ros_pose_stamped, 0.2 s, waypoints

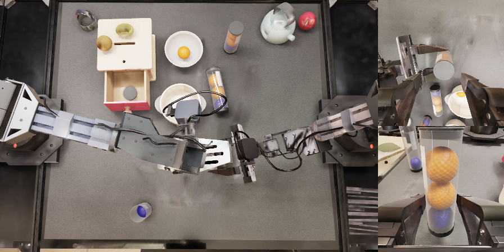R -98 -49 86, -22 91 -34, 97 23 -2, 41. L -103 -27 209, 4 -26 -96, -8 96 -26, 61. Camera -155 9 943, 18 0 -98, 0 -100 0
right_pose: {position: {x: -0.0976, y: -0.0489, z: 0.0861}, orientation: {x: -0.513, y: -0.638, z: -0.352, w: 0.453}}
right_gripper: {position: 0.0408}
left_pose: {position: {x: -0.1028, y: -0.0271, z: 0.2089}, orientation: {x: -0.044, y: 0.990, z: -0.133, w: 0.016}}
left_gripper: {position: 0.0605}

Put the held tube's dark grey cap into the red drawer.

right_pose: {position: {x: -0.1031, y: -0.0573, z: 0.0903}, orientation: {x: -0.512, y: -0.644, z: -0.343, w: 0.453}}
right_gripper: {position: 0.0000}
left_pose: {position: {x: -0.1068, y: -0.0319, z: 0.2048}, orientation: {x: -0.044, y: 0.990, z: -0.133, w: 0.018}}
left_gripper: {position: 0.0607}
